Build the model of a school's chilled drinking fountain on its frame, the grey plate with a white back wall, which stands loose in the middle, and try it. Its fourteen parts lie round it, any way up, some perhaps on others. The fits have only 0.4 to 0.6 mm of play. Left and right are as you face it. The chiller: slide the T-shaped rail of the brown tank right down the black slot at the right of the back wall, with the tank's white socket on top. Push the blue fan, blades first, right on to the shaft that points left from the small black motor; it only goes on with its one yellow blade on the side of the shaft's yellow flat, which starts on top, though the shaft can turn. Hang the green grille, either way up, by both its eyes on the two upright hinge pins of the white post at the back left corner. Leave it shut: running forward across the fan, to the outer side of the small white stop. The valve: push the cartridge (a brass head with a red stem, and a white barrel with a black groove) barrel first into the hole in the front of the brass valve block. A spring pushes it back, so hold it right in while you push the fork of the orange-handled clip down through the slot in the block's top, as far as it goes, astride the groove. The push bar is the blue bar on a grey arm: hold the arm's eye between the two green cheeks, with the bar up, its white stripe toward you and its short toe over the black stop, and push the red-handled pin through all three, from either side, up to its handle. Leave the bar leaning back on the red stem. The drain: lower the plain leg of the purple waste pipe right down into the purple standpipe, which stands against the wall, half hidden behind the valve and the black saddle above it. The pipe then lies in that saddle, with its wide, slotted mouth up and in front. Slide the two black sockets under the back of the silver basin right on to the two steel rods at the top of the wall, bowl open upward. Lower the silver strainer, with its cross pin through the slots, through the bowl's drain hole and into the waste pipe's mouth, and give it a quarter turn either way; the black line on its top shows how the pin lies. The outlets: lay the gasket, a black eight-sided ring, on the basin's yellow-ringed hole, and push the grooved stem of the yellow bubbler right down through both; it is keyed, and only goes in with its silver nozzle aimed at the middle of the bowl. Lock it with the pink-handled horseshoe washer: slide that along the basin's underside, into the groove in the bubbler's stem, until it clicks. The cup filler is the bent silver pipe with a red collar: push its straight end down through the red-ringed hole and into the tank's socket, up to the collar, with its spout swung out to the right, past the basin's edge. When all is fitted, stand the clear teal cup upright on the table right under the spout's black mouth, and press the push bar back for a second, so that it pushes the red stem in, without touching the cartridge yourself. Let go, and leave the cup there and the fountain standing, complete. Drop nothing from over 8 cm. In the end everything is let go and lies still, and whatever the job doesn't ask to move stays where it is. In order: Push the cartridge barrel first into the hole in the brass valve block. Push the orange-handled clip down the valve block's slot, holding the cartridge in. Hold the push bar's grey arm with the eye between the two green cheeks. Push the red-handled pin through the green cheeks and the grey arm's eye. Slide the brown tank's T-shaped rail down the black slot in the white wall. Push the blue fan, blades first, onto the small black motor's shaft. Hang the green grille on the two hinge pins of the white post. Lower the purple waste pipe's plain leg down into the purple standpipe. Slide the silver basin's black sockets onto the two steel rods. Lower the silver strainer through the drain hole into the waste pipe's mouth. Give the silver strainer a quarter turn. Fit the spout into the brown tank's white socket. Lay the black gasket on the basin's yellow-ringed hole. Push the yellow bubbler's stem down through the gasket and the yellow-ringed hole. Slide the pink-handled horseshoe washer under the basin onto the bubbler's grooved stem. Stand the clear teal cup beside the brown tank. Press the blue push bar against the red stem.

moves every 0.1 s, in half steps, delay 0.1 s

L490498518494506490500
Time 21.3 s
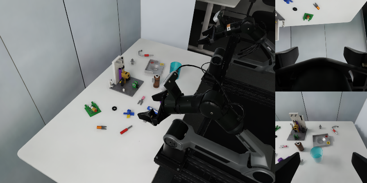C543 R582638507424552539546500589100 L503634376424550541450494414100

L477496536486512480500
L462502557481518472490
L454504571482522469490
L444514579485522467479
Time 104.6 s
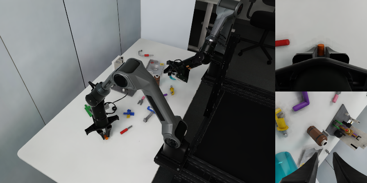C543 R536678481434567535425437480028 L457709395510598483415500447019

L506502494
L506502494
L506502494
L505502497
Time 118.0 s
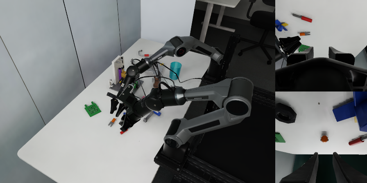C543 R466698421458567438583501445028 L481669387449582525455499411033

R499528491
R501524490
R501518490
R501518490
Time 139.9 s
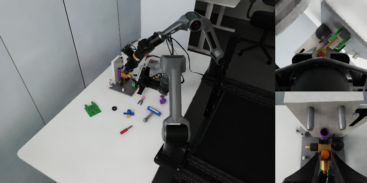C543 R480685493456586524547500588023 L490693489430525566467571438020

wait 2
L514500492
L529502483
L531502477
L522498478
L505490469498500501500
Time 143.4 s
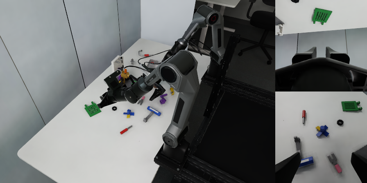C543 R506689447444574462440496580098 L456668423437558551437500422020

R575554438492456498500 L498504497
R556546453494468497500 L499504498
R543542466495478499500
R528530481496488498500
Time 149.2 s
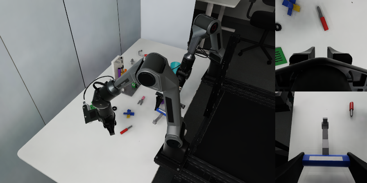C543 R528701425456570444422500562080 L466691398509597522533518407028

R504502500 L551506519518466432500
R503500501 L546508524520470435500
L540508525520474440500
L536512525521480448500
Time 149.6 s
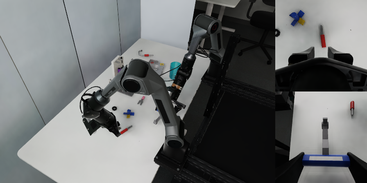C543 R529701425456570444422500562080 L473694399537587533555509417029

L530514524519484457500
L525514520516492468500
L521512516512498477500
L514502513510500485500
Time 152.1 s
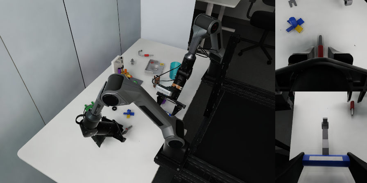C543 R529701425456570444422500562080 L479705403556569546563501422029

L495522499
L495516499
L495510499
L495508499498500504471
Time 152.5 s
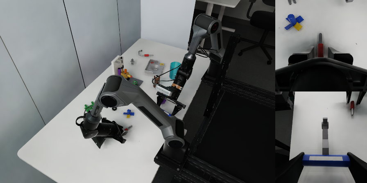C543 R529701425456570444422500562080 L479707403556569546563501422029

L495508499498500504471
L496506500497500502485
L497506499497500502489
L496506498497500502489
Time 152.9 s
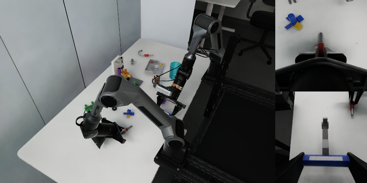C543 R529701425456570444422500562080 L479708403555569546563501423012

L496504498497500502489
L496504498
L496504498
L497504499
hold
R490490503508494507490 L500500500501502502490
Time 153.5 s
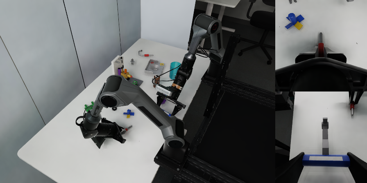C543 R529701425456570444422500562080 L479708403555569546564501423012

R482480508517486513490 L501500502
R472472516528478521490 L503482501
R464468521536474525490 L503464501
R455464531543472530490 L501454506
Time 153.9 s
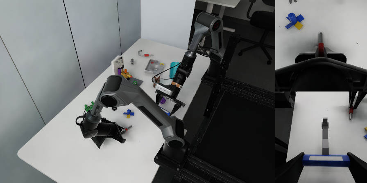C543 R527698426455572447417490556080 L478707403554571546563502423012

R450462536549470532490 L507446512
R442462548554468533490 L503442540504494495490
R440462556557466534490 L495436563504488495490
R438464564560464532490 L483432593504482495490
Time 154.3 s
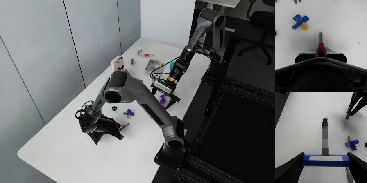C543 R519691432451576457414463534080 L475703405550574545565503424012

R438466569564464530490 L477428615505476497490
R437466574566464526490 L484432635508474493490
R439466578565466524490 L491438647509474492490
R440468584568466521490 L507458658509472492490
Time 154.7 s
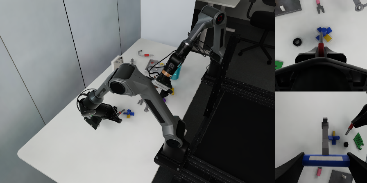C543 R510686442446579472417444501080 L470695423543575550573504432012

R442468587567466516490 L520472665511472491490
R446470590570466512490 L535496655512474488490
R448470593570466508490 L547516644510476485490
R453472597569466504490 L550528617505480485490
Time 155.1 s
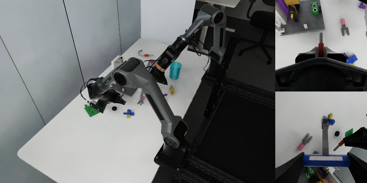C543 R501681454443581488427443463080 L472694449535573558582505443012

R456474600570466501490 L549532596504482486490
R463478603571466495490 L543526570503486489490
R467480605571466491490 L536518553504490491490
R471482601566470487490 L528506539505494493490
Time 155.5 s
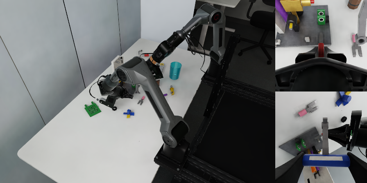C543 R494676468442581506439461431080 L479702463532573561587502451012

R475484596561474485490 L524496533505496493490
R483490582550480487490 L520490530506500494490
R486494571541484487490 L521486527505500493490
R490502554532490491490 L516486519503500494490
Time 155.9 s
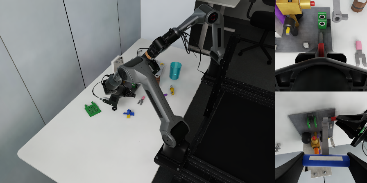C543 R490673481445581520450487415080 L481704468531573561588502453012

R490506543524494490490 L513486511503500494490
R492514530515498494490 L511486507505500493490
R494518525510500497490 L512486505505502493490
R494520522508502498490 L512486505505502493490
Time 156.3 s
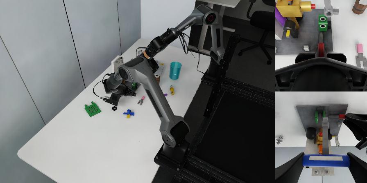C543 R489674485446581525454497411080 L482704469531573561589502454012

R495522519506504499490 L512486505506502494490
R497518515 L512486505504502495490
R500514512 L509488504504502495490
R502510511 L507492500
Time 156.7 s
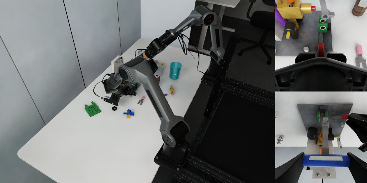C543 R488676487446580527454499411080 L482703470532572562589500454012

R502508511 L504494500
R502508511 L500496500
R502508511
R502508511
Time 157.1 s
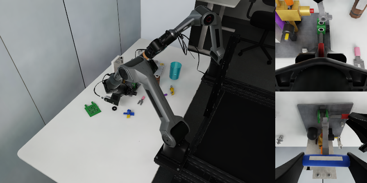C543 R488677487446580527454499411080 L483702470533571562588500453012

R502504508
R501502506
hold
hold
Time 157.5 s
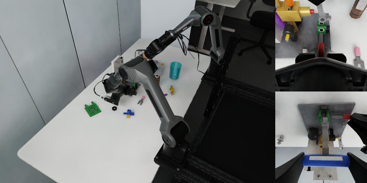C543 R488677488447580528453499412080 L483702470533571563588500453012

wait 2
R501500502
R501504502
R500506500
R500510500
R502510499
R502508499
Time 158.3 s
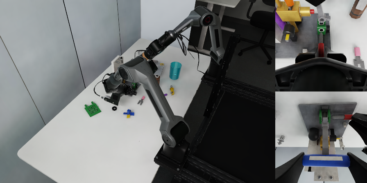C543 R488678488447580528453500412080 L483702470533571563588500453012

R502504499
hold
hold
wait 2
R499502498
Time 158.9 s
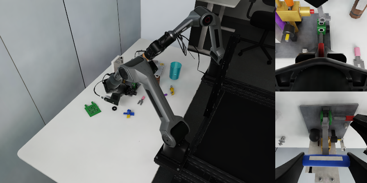C543 R489679489448580529452501412080 L483702470533571563588500453012

R499502498
R498504497
R499506498
R499506498
R499508498
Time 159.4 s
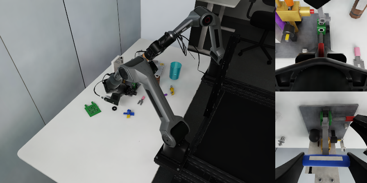C543 R489679489447580529452500412080 L483702470533571563588500453012

R497508499
R497512499
R497514499
R498510501
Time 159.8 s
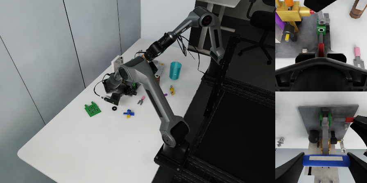C543 R488681488447580528453500412080 L483702470533571563588500453012

R501508502
hold
hold
hold
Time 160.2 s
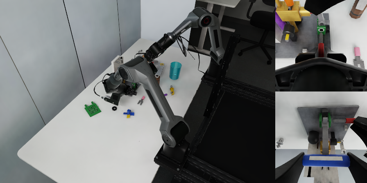C543 R488682488447580528453500412080 L483702470533571563588500453012

R498506501
R498508501
R498512501
R498512501
R498514501
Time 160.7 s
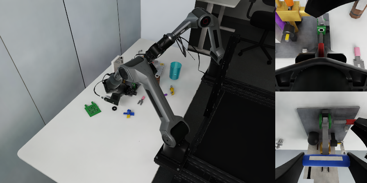C543 R488683488447580528453500412080 L483702470533571563588500453012

R498514501
R498510501
R498504501
hold
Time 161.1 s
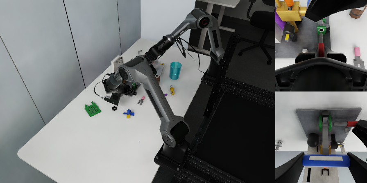C543 R488685488447580528453500412080 L483702470533571563588500453012

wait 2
L500498500
L497496499503498498490
L502496503
L507498508
L505498509
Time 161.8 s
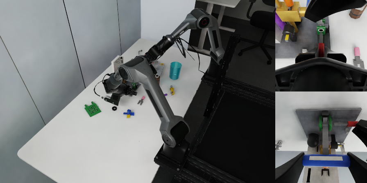C543 R488685488447580528453500412080 L483702470533570563588500453012

L501498506
L503498505
L503498505
L503498505
L502500503
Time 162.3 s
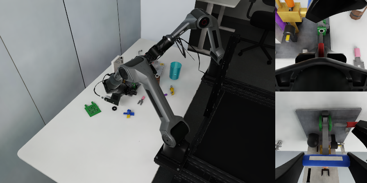C543 R488685488447580528453500412080 L483702471533570564589500454012

L502500503
L502500503
L503500505
L503500505
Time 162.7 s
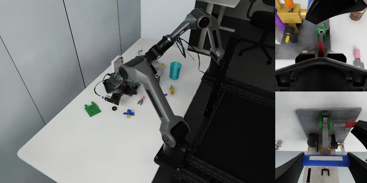C543 R488685488447580528453500412080 L484702471533569564589500454012

L503500505
L500500504
L500500507
L499500510
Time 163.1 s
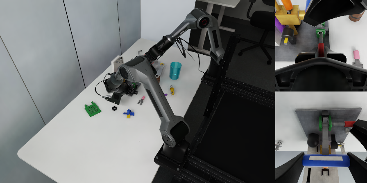C543 R488685488447580528453500412080 L485702472534569564588500453012

L499500510
L500502507
L499502505
L499502505
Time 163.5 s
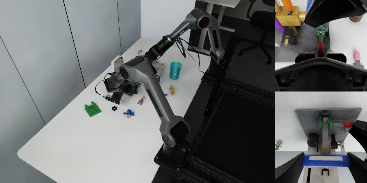C543 R488685488447580528453500412080 L485701472533569564589500454012

L499502505
L499502505
L499502503
hold
hold
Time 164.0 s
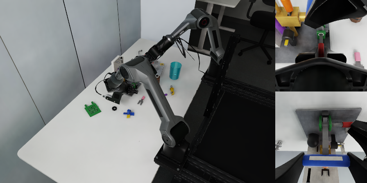C543 R488685488447580528453500412080 L485702473533569564588500453012

hold
L502500508
L507500517
L509500520
L508500518
L510500522
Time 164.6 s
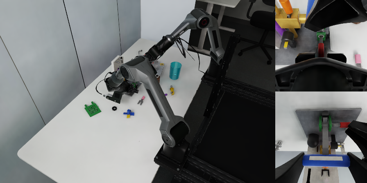C543 R488685488447580528453500412080 L485702474534569564589500454012

L513500527
L512500525
L509502520
L504502511
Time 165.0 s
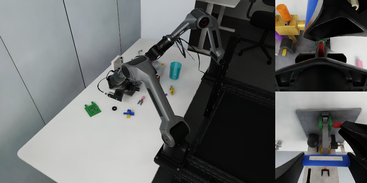C543 R488685488447580528453500412080 L487702478533569564588500453012

L500502504
hold
L502500503502500499490
L504498507
L507496508
L508496509503502498490
L507496508
L507496508
L503498505
L498500501502500499490
hold
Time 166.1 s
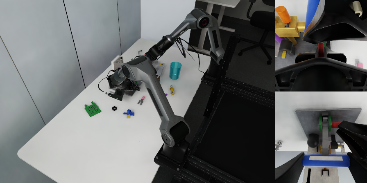C543 R488685489447580528453500412080 L488702479534569564588500453012

hold
hold
hold
hold
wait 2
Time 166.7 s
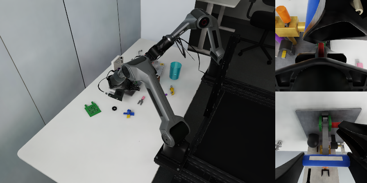C543 R488685489447580528453500412080 L488702479534569564588500453012

hold
R500500500500500500514 L498500501498500501514
R500500500500500500510 L497500502499500503510
R500500500500500500507 L497500502499500503507
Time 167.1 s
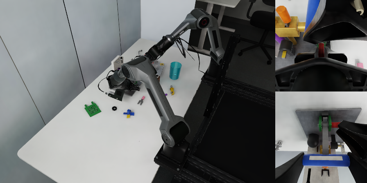C543 R488685489447580528453500412085 L488701479534568564588500453018

L499502494
L498504492
L499504494
L500504493
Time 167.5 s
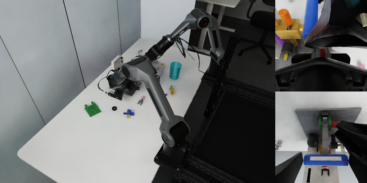C543 R488685489447580528453500412089 L487701480533568565588501453022

L500502493
L501502495
L500502496
hold
hold
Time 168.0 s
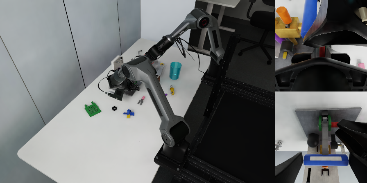C543 R488685489447580528453500412089 L487702479533569564588501453022

hold
R510488497 L495488491
R520474491 L490476483
R530458485 L486466471
R542452480 L482460464
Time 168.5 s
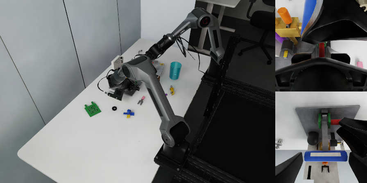C543 R488682488446579528452499412089 L487700478533570564588502453022

R544452488493508504500 L482462450502502499500
R543452498483516510500 L483466438
R533460518472528519500 L477474409500504500500
R524464525464534526500 L471478387498506501500
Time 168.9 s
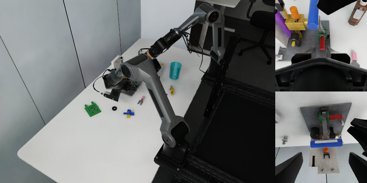C543 R493673488444578528448493415089 L482694469532570564589502454022

R516472532457538530500 L466482367498506501500
R513474534454536532500 L464484359
R512478532450534529494 L467486364
R513480530447534529494 L469486372502506499500
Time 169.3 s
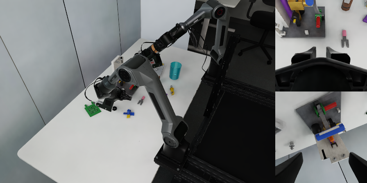C543 R496668493438574524436469430089 L476691450531571563589501454022

R517484525446532527492 L479488392503506498500
R521488520445530525494 L488488408503506498500
R525492515442528520493 L496490430505506497500
R527494510439528519495 L505492449505506497500
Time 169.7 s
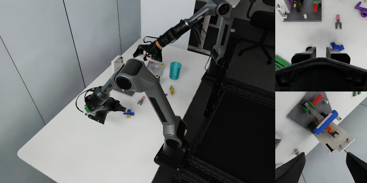C543 R498664499429569516432440459077 L470690429531571563589502455022

R531498505439526515493 L507492473503504498500
R535504500433528512495 L509494488
R539510496432526507493 L508494498
R544512493430526504495 L507496500
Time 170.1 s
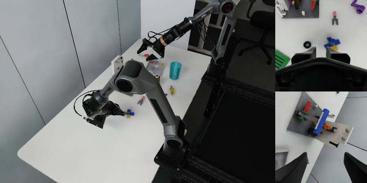C543 R503664502426566506433426493069 L470689424532570564589502454022

R547516486429526497493 L508496502
R552522481429524493495 L508496502
R553528476426526488492 L505498501
R555530475426526485494 L504498500
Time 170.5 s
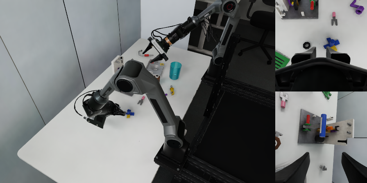C543 R510667501426567493435431531060 L470689424532570564588502453022

R556534472429524481500
R555536470431522478500
R550540466434522474500
R549546465434522471500
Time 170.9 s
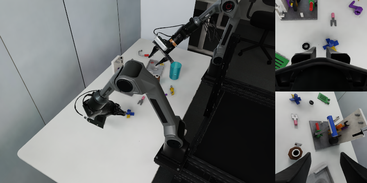C543 R518671499429568480437451560055 L471688424533569564588502453022

R544554465441518470500
R538558466445516470500
R527560468459508473500
R521562469469502479500
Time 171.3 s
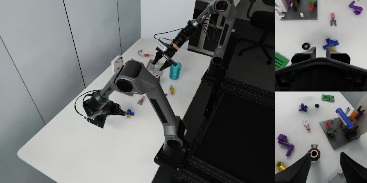C543 R524680495437570465440487579055 L471688424533569564588501453022

R514550473482498485500
R508536479490496492500
R504520484494498497500
R504510486
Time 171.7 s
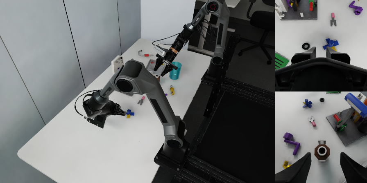C543 R526688492444572459440499580055 L471688424533569564588501453022

R502504487
R504502486
R505502488
R505502488
